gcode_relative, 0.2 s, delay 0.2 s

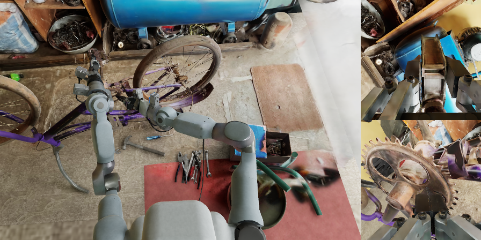R 658 282 524, 50 84 -18, 64 -51 -57, 0. L 804 376 653, 96 23 -18, 27 -45 85, 24. Camera 66 -7 1555, 40 -2 -92, -5 -100 0

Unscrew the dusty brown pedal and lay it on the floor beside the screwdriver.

T2 G91 G1 X1.7 Y-2.4 Z4.0 A9.1 B3.8 C-0.3 S0.0
